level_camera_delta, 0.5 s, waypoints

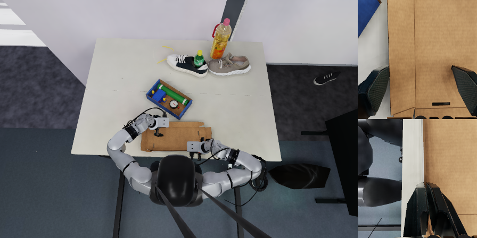R 91 962 151, -50 86 0, 0 0 100, 2. L -75 978 281, 46 89 1, -2 2 -100, 78. Camera 1000, 2 95 33, 100 -2 0

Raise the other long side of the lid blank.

R501501501500501499498 L503490464498500498499
